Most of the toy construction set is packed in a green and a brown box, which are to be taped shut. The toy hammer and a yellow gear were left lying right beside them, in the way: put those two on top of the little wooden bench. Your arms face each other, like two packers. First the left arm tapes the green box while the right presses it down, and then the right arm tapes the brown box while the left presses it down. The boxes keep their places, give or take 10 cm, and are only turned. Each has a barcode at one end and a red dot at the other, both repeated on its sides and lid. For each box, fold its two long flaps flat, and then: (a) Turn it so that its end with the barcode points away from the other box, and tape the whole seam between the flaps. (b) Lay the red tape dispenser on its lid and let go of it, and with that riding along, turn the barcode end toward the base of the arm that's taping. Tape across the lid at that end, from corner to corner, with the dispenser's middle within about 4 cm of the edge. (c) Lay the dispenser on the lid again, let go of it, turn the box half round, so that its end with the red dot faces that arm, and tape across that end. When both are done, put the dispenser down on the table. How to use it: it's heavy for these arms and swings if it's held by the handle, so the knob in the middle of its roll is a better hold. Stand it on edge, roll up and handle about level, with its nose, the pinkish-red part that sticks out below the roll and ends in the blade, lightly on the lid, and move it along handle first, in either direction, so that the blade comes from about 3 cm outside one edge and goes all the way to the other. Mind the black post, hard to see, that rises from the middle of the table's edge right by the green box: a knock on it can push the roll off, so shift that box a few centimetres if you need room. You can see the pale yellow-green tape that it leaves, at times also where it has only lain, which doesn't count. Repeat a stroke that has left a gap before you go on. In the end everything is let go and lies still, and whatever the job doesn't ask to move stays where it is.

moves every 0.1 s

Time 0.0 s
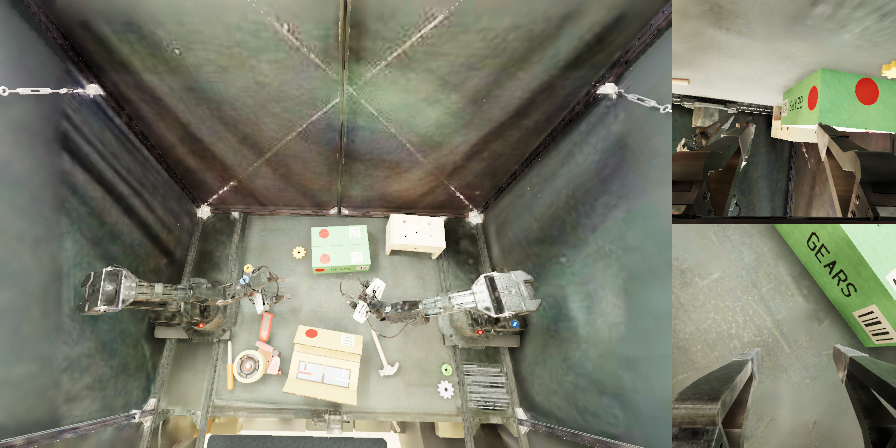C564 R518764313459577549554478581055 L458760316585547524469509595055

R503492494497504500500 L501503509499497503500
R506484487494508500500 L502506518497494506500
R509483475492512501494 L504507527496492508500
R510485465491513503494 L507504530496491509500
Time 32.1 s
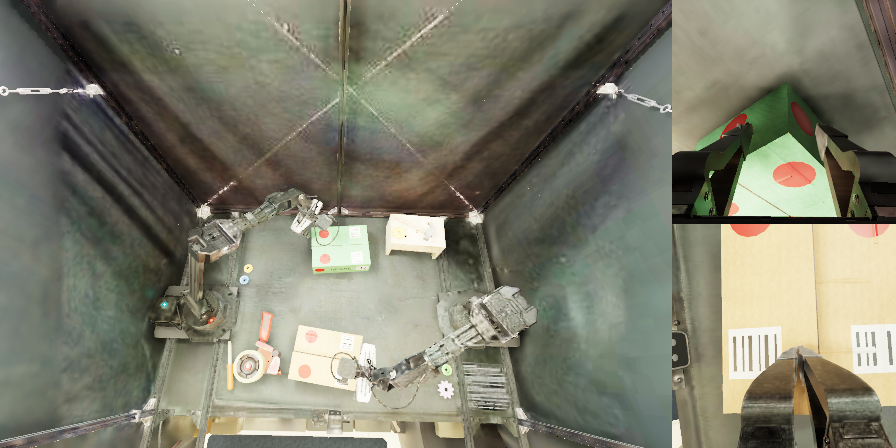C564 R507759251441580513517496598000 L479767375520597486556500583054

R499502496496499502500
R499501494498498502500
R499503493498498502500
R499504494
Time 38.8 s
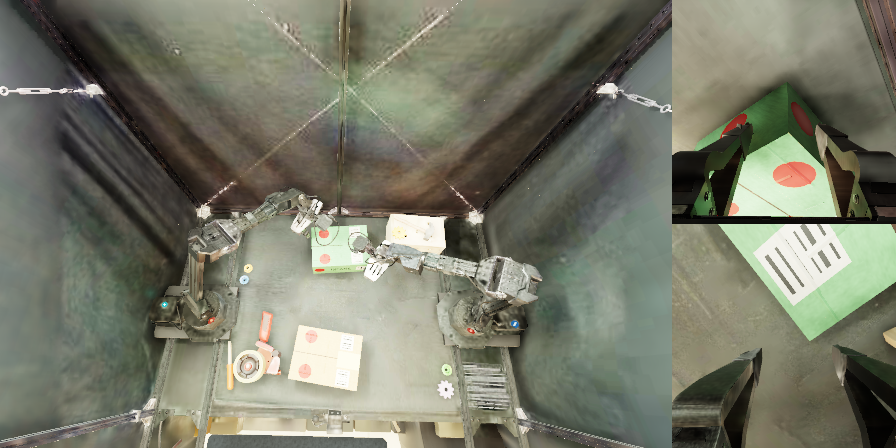C564 R535764335481598511554501584054 L479767375520597486556500583054

R500499517502502501500
R498498516502502502500
R498499515502502502500
R498501515502502502500
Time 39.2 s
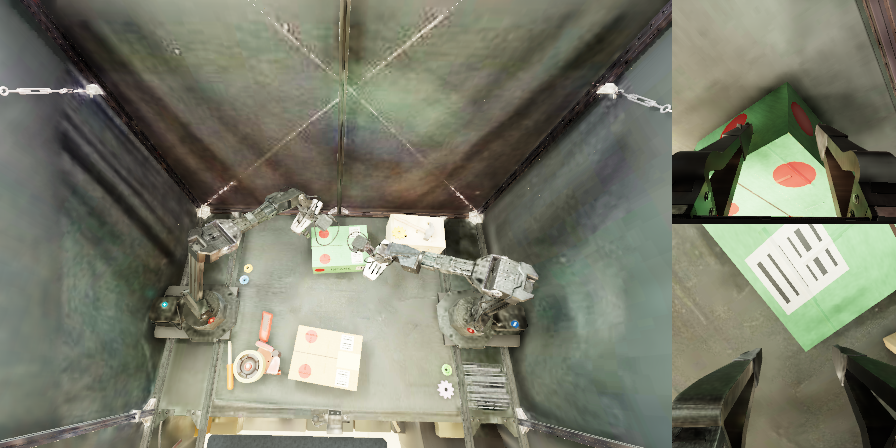C564 R534766336482598511555501584054 L479767375520597486556500583054

R499502514502502502500
R499500514502502502500
R500498513
R502497513
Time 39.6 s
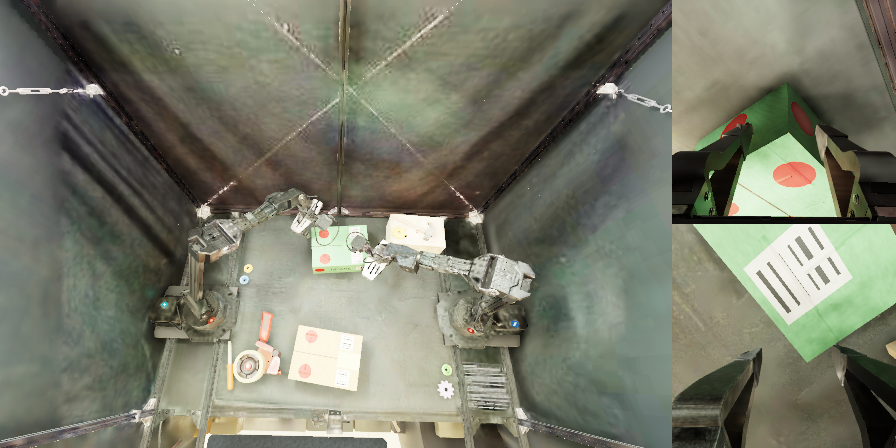C564 R534768337481598512555501584054 L479767375520597486556500583054

R502496513
R502495513
R502495512
R502495512
R501495510
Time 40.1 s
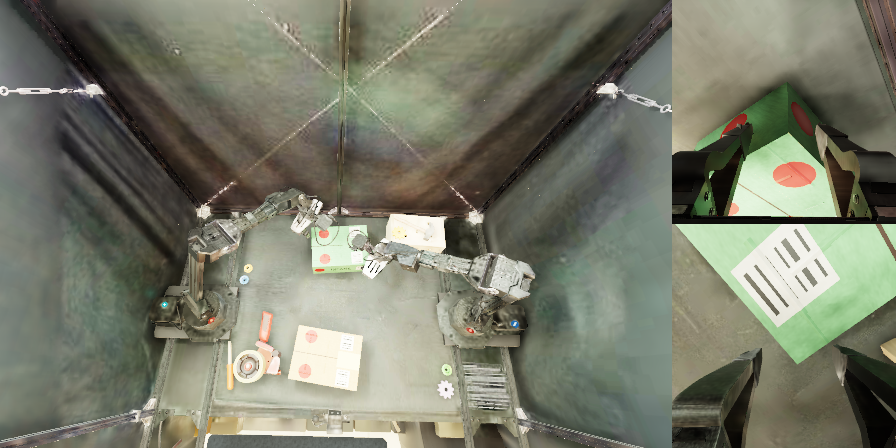C564 R534768338481598512556501583054 L479767375520597486556500583054

R499496506
R499496503
R498497501
R499497501
R500498500
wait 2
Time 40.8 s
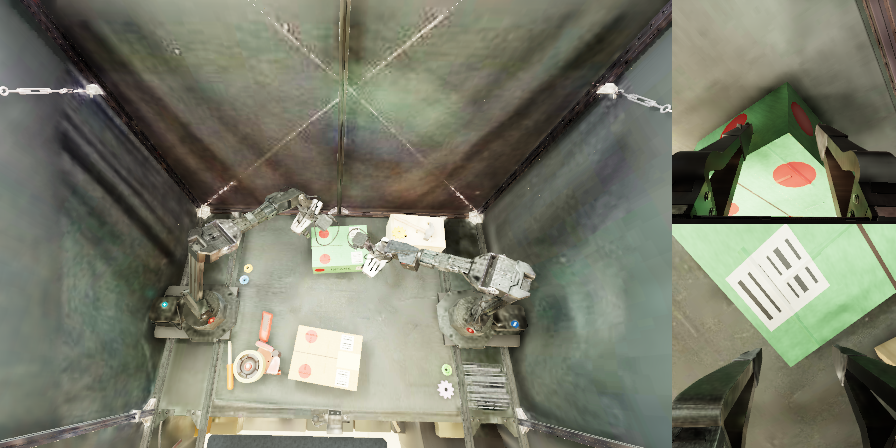C564 R534767340480597513556500583054 L479767375520597486556500583054

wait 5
R497501503 L503501497
R494501506 L505500494
R493501508500497500500 L504501487500497500500
R493503508499494499500 L504502479500495500500
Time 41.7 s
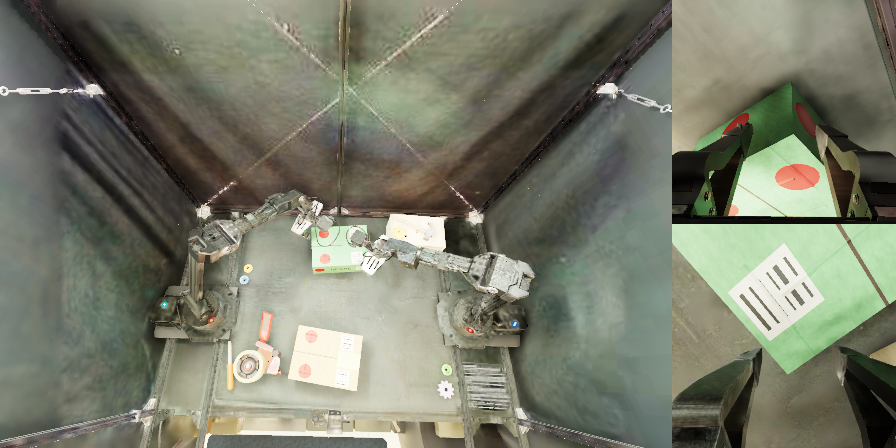C564 R532766342479597514554500584054 L479768373520597485554502584054

R496505505499489499500 L500498472501490499500
R498505503499486499500 L496494468501486499500
R500505502499483499500 L494494463501484499500
R500505503499483499500 L494496461501484499500
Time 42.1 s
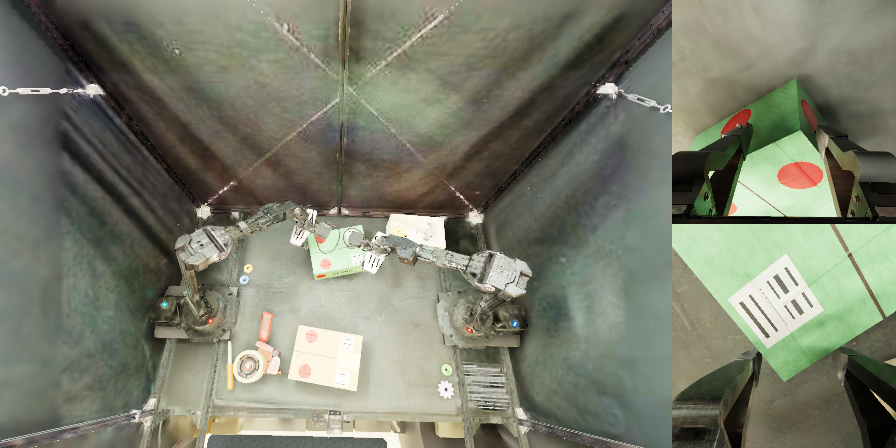C564 R532766343477597510537499593054 L476768363522597490536502593054

R499505505498482499500 L496496460501483499500
R499504506498481499500 L496497461500483499500
R498504508498481499500 L498498461500482499500
R496504509498481500500 L499498461501482499500
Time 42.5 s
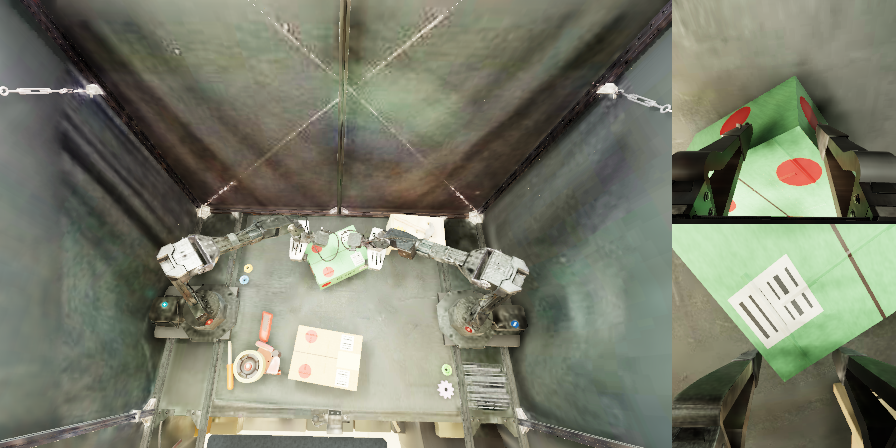C564 R532766345476597505515499599054 L473768353523597495514502599054

R495505510498480500500 L501498462501481499500
R493504511498480500500 L503498463501482499500
R492504512498480500500 L504499465501482499500
R491504511498480500500 L505500466501482499500
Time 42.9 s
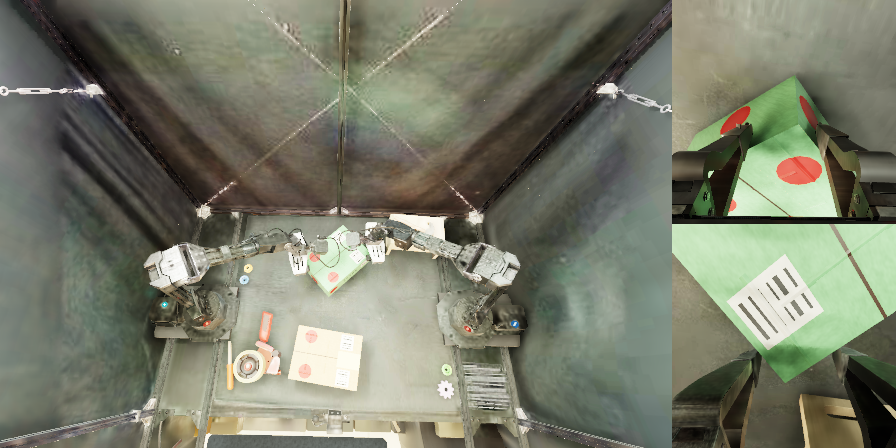C564 R530766351476597498486499599055 L473767340523597503484501599055

R489504512498479499500 L508499469501482499500
R488504512498479499500 L509500470501482500500
R487504513498479500500 L510500473501482500500
R486503513498480500500 L512500474501482499500
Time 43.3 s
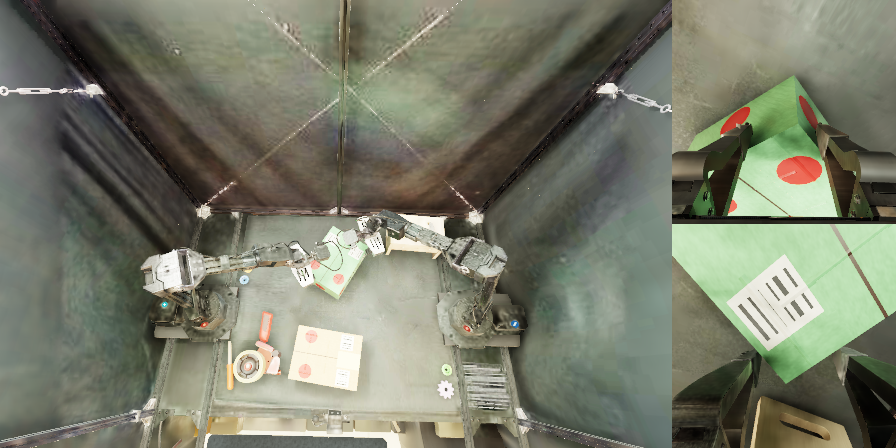C564 R528766356478597493463499593055 L475767332521597508461501592055

R485503512498480500500 L513500476501482499500
R485504512498479500500 L514500478501482500500
R484504511498479500500 L517499480501482500500
R484504512497479499500 L520500482501482500500
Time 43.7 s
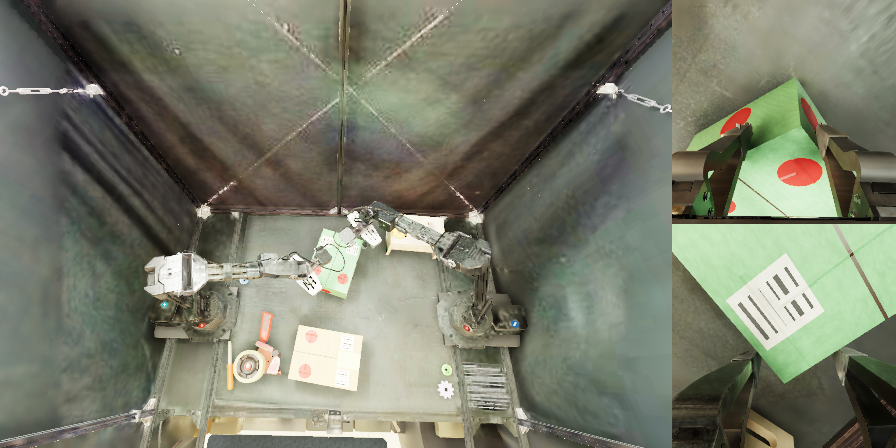C564 R523767361481597487439499579055 L477767324518598513437501578055

R484503511497481499500 L521499485502484499500
R484503508498483499500 L520499487502486499500
R491502504499490500500 L513499492502493500500
R497503500499496500500 L507499496
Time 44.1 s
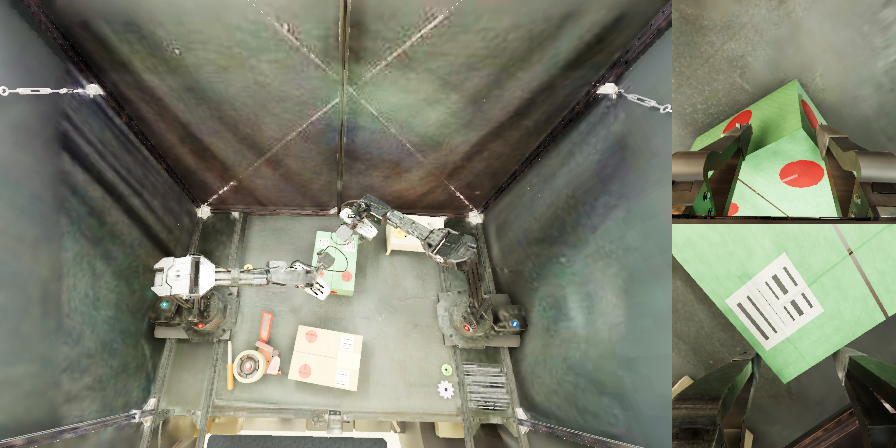C564 R519767366485597483425500566055 L482767319514597517424500565055

R504502500498501500500 L500499497501502499500
R507502501 L496499496501504499500
R508494501 L496493497501504499500
R507485500 L498486497501503500500
